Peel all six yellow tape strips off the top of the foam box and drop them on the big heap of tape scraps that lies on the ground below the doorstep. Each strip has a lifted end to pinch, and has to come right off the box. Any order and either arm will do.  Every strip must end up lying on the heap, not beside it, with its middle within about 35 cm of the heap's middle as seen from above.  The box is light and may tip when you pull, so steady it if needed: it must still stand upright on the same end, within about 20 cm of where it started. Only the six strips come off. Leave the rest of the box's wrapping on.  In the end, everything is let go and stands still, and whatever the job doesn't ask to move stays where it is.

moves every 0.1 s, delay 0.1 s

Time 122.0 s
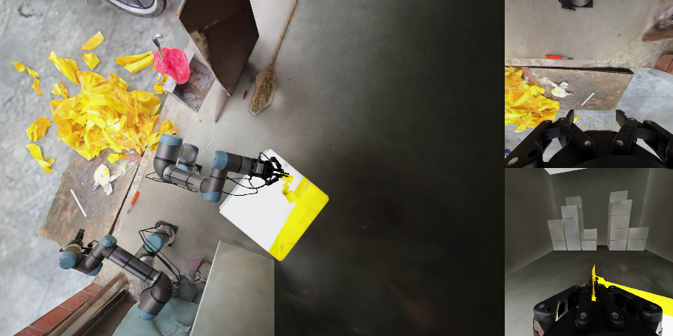C587 R543771255593532482479505402005 L245875158456589513468498405088

R441478573496484502495
R434482569497484503495
R428487565498483504495
R424491561499483504495
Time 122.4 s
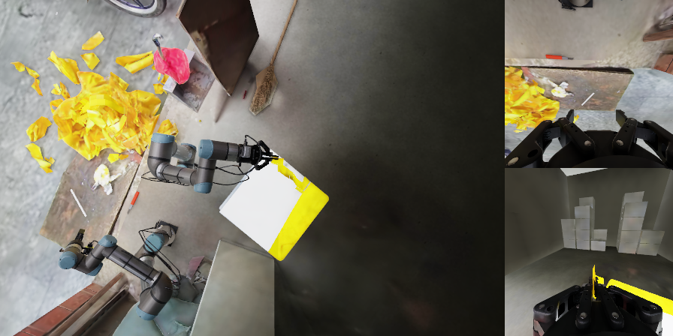C587 R528764275594533493493500400004 L245875158456589513468498405088

R422494558500483505495
R420496556500483505495
R423497553500484505495
R427497550500485505495
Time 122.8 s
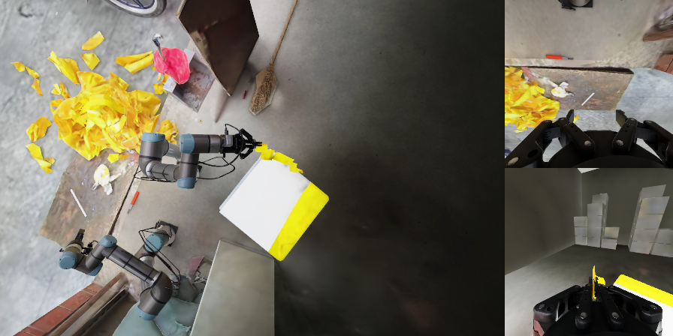C587 R510763289593537506507499400004 L245875158456589513468498405088

R440498540500487504495
R452498532500490503495
R467498521500493502495
R479498513500496501495
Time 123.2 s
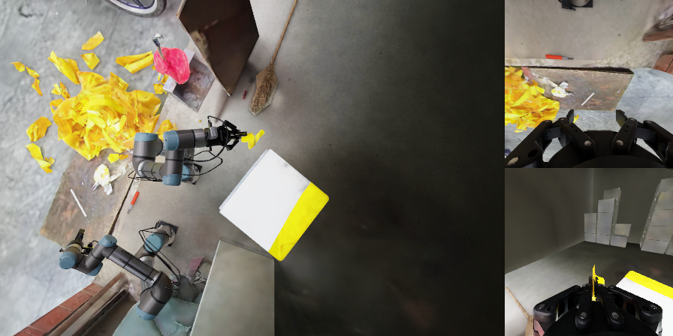C587 R495762299590540516518500402004 L245875158456589513468498405088

R488498507
R493499504
R496499502
R497499501
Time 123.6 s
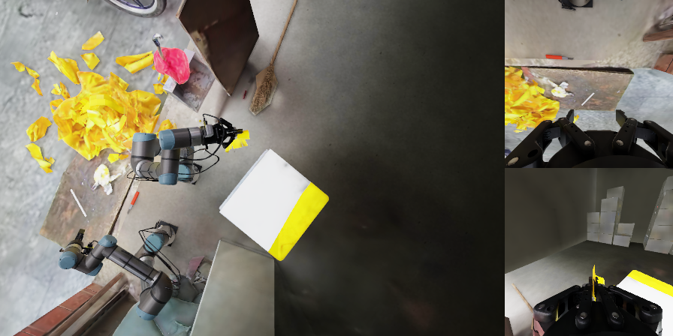C587 R492762301589541519520500402004 L245875158456589513468498405088

R498499501
hold
hold
hold
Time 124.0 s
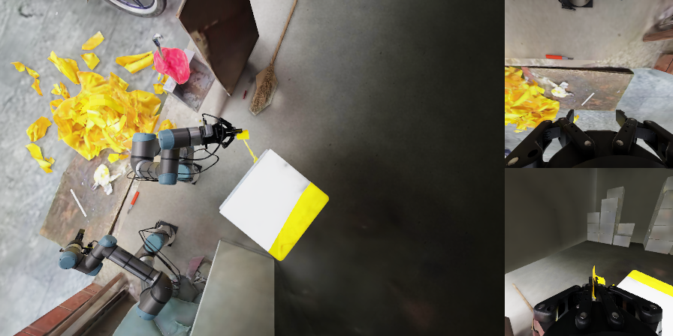C587 R491762301589541519521500402004 L245875158456589513468498405088

hold
hold
hold
hold
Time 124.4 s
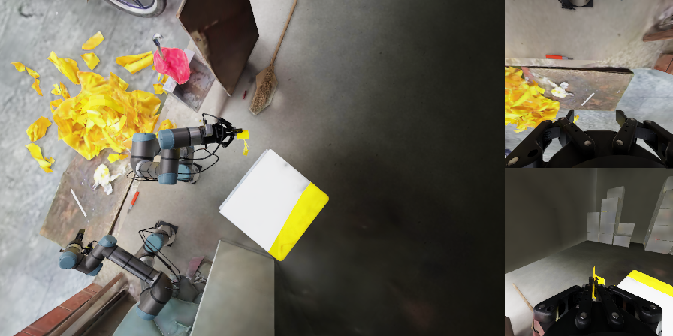C587 R491762301589541519521500402004 L245875158456589513468498405088

hold
hold
hold
R494502506499497501496
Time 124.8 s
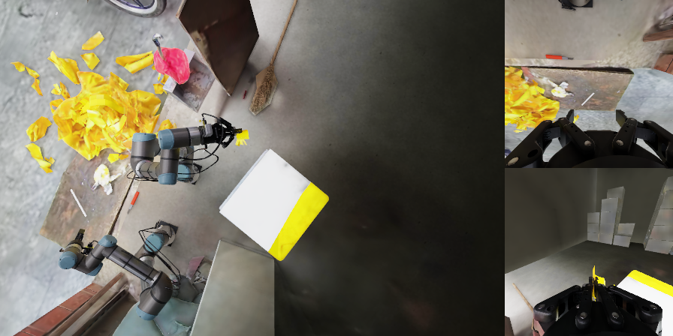C587 R491762301589541519521500402004 L245875158456589513468498405088

R489505513499495502496
R476510529498489504496
R465515542497484506496
R451521559496478508496
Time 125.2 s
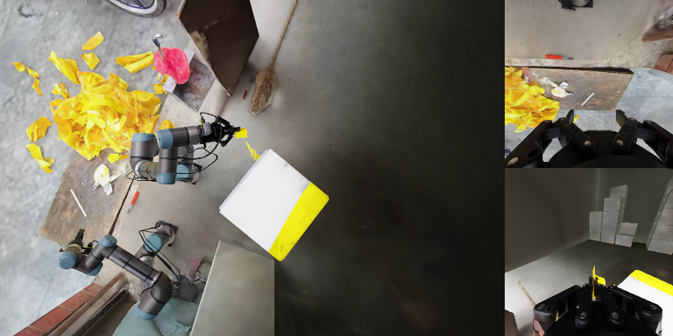C587 R488763304588542522525499403004 L245875158456589513468498405088

R440527571495473510496
R429531579494470510496
R422534583494467511496
R415536582493466511496
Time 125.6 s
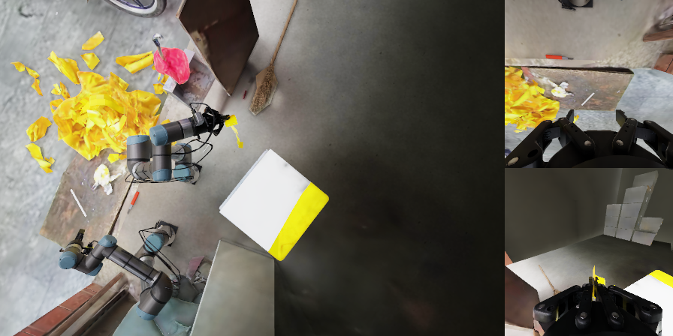C587 R475768320579549537544498410004 L245875158456589513468498405088

R411537579493466510496
R407539574493466509496
R404540570492467509496
R400541565492468508496
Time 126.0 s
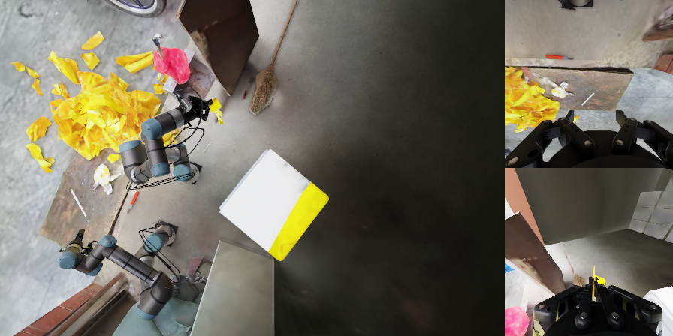C587 R454777339561558554567498426004 L245875158456589513468498405088

R398542561492468507496
R395543555492469506496
R393543551492469505496
R391543546493471504496
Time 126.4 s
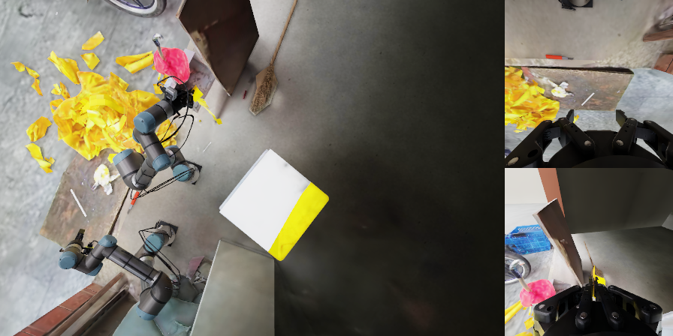C587 R433785353544564563583499444004 L245875158456589513468498405088

R389542542493472504496
R387541538494473503496
R386540534495474503496
R384539530496475502496
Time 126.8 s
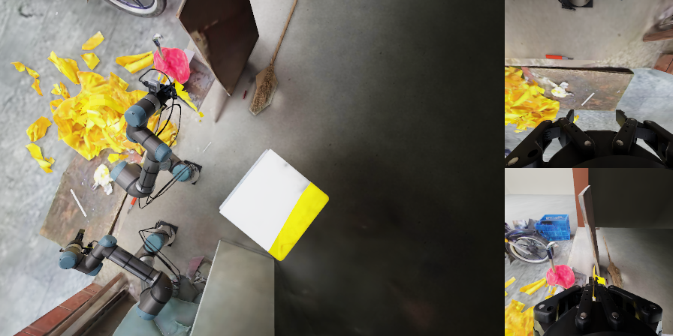C587 R403796365523570568595499468004 L245875158456589513468498405088

R383539527497476502496
R382538523498478501496
R382538520499479501496
R381537518499480500496
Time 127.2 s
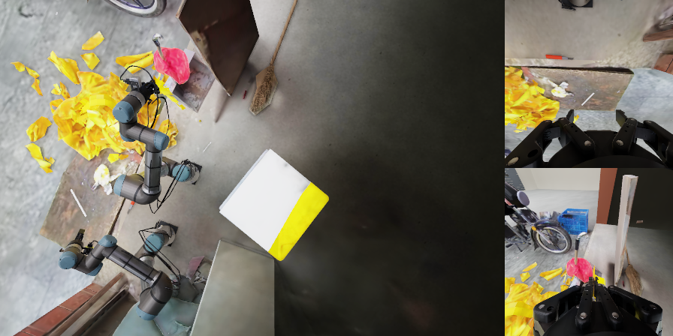C587 R375805371508572569599500488004 L245875158456589513468498405088

R381537516500480500496
R380536516500480500496
R380536515500480500496
R380536515500480500496
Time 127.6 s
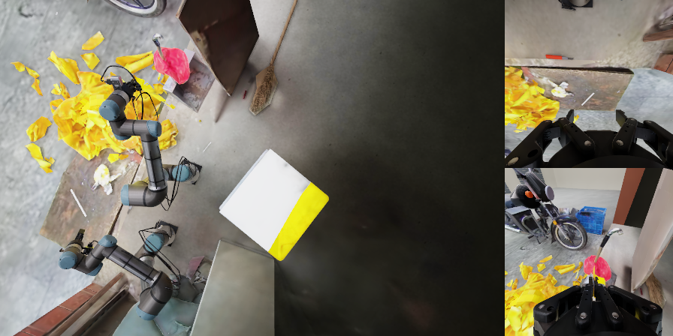C587 R347814375497572570600500505004 L245875158456589513468498405088

R380537515499481500496
R380537515499481500496
R379537515499481500496
R379537514500480500496
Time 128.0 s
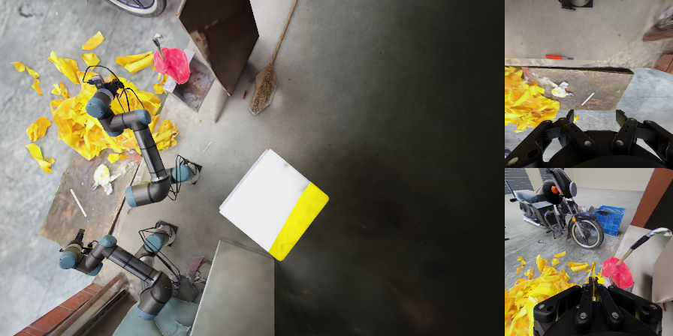C587 R318822379485572568598500521004 L245875158456589513468498405088

R379536514500480500496
R380536514500480500496
R380536514500481500496
R381539513500481500496
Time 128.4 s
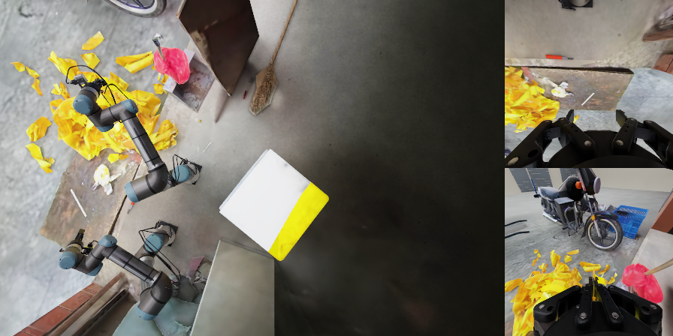C587 R289830382474572564593500537004 L245875158456589513468498405088

R381541512500481500496
R383546510500482500496
R384551508499483499496
R387557505499484499496
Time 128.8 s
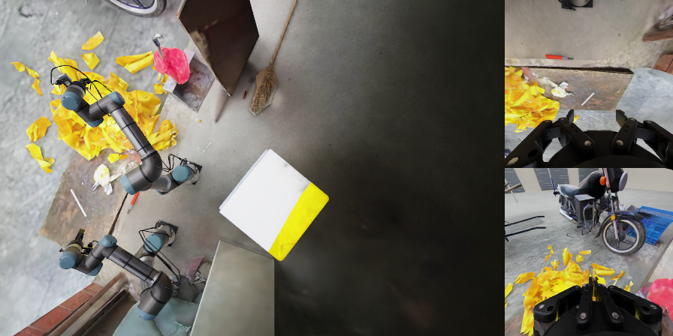C587 R261840385465572560586500551004 L245875158456589513468498405088

R390562503499485499496
R394568500499486499496
R397572498498487499496
R401577495498488498496
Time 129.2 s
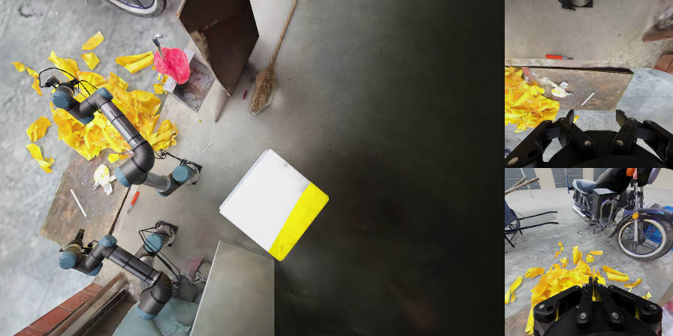C587 R235854386458573554579500561004 L245875158456589513468498405088

R403580493498489498496
R406582492498490498496
R408583491498490498496
R417577492498491498496
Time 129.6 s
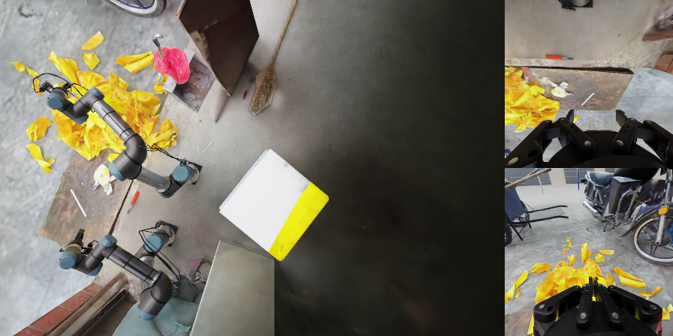C587 R211872385454574549573500569004 L245875158456589513468498405088

R424571492498492498496
R440557494498494499496
R453545495499495499496
R469530497499497500540
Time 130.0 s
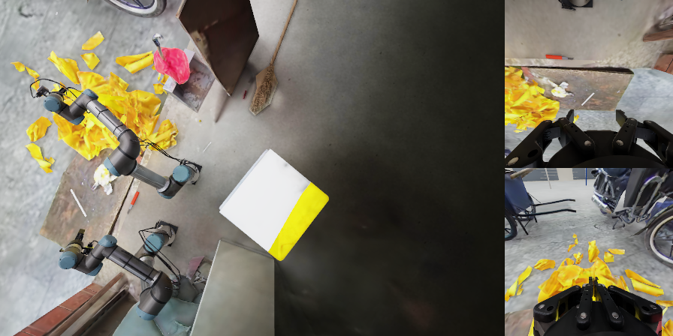C587 R195887383452576545568500573004 L245875158456589513468498405088

R481519498499498500540
R490511499500499500540
R495506499500499500540
R498504500500500500528
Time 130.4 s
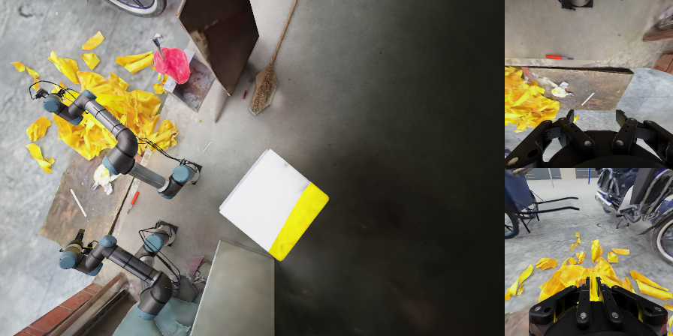C587 R188894382451576543566500575023 L245875158456589513468498405088

R499503500500500500513
R499503500
R499503500
R499503500
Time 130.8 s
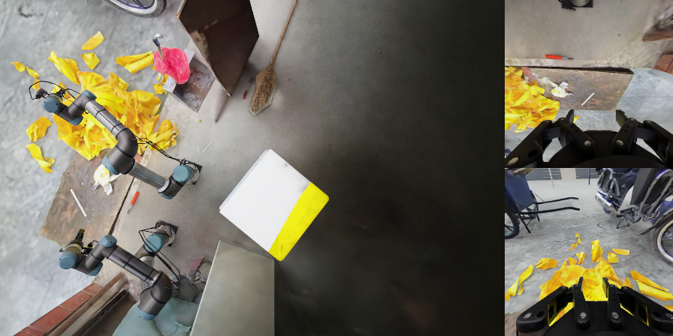C587 R187894382451576543566500575044 L245875158456589513468498405088

R499503500
R500503500
R500502500
hold
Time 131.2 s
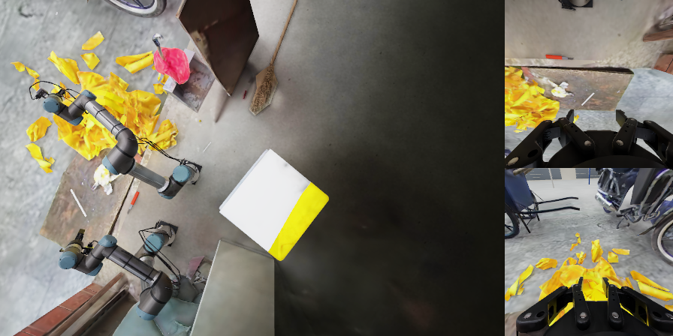C587 R187894382451576543566500575044 L245875158456589513468498405088

hold
hold
hold
hold
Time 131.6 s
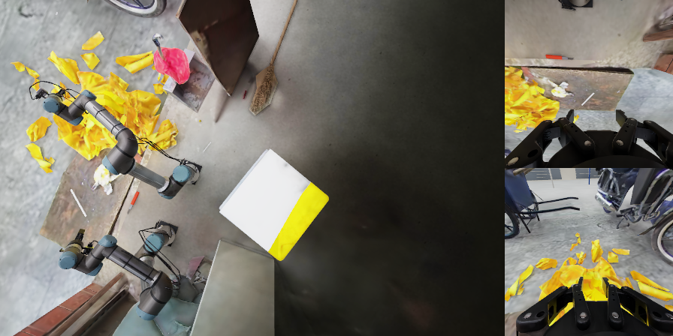C587 R187894382451576543566500575044 L245875158456589513468498405088

hold
hold
hold
hold
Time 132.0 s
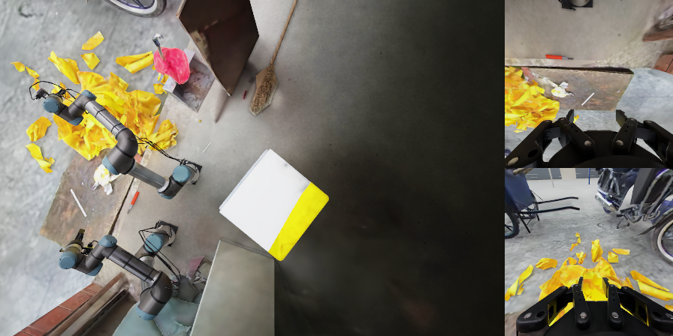C587 R187895382451576543566500575044 L245875158456589513468498405088

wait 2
R506496496499500498500
R513492492498500497500
R528483482495500494512
R542473473493500492512
R559464462490500489523
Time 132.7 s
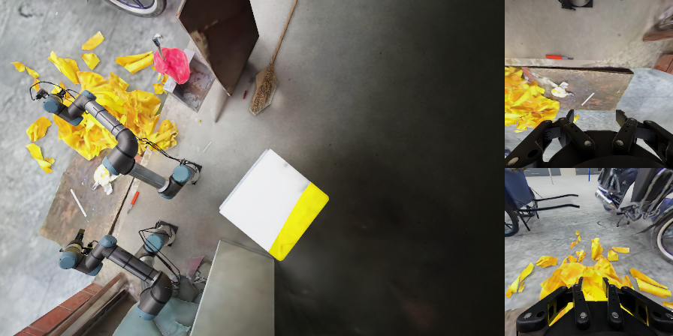C587 R190894380453578542566500575044 L245875158456589513468498405088

R572456454487500486523
R581451447486500485524
R587448444485500483522
R582451446486500484520
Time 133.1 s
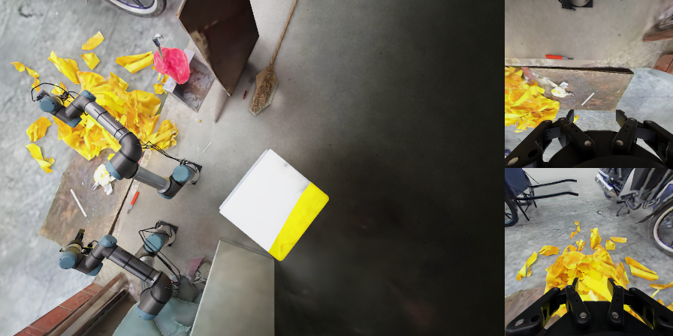C587 R205885370462586534566500575065 L245875158456589513468498405088

R576455450487500486518
R561463460490500489512
R548470469492500492510
R532479480495500495505
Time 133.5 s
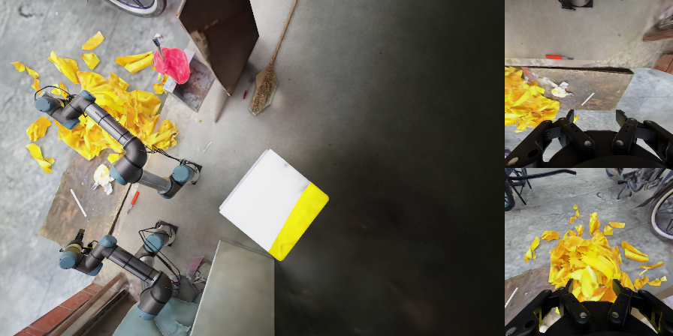C587 R223875358474593524566500575083 L245875158456589513468498405088

R519486488497500497500
R511491494
R506494497
R503495499
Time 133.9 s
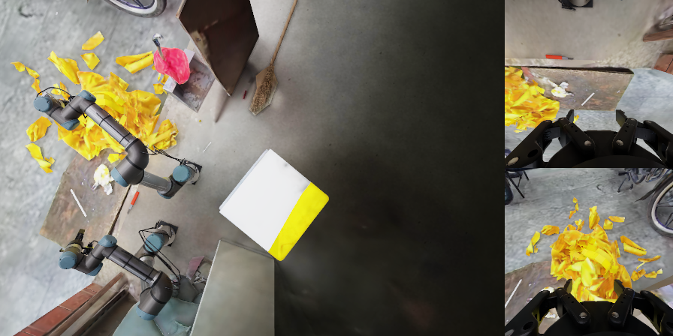C587 R229871355477595521566500575087 L245875158456589513468498405088

R502496499
R501496500
R501496500
R501496500
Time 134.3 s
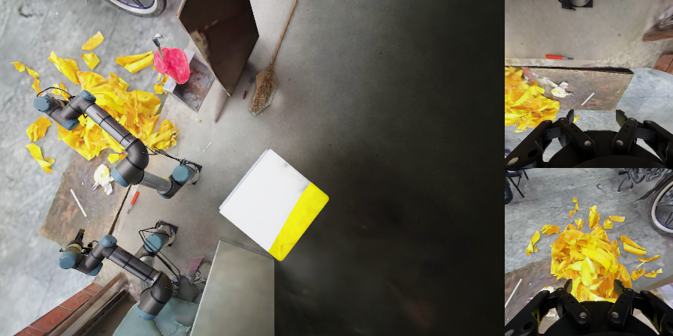C587 R230871355477595520566500575087 L245875158456589513468498405088

R501497500
R501497500
R501497500
R501497500
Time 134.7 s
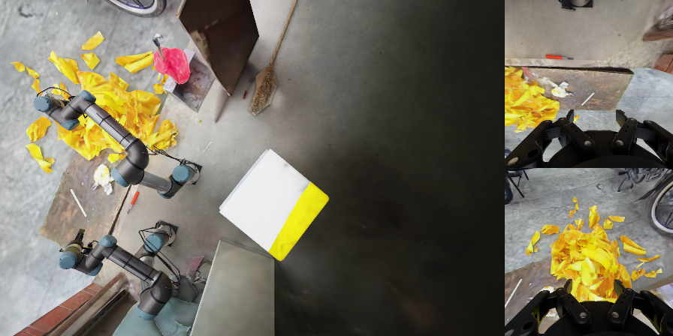C587 R230871355477595520566500575087 L245875158456589513468498405088

R500498500
R500498500
hold
hold
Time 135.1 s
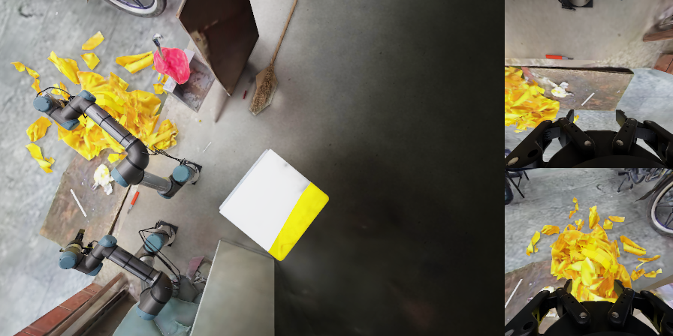C587 R230870355477595521566500575087 L245875158456589513468498405088

hold
hold
hold
hold
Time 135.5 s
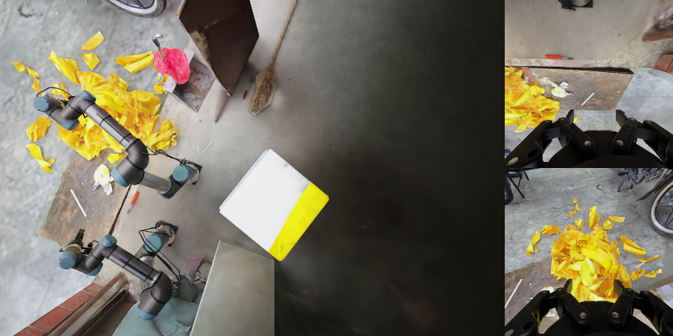C587 R230870355477595521566500575087 L245875158456589513468498405088

done
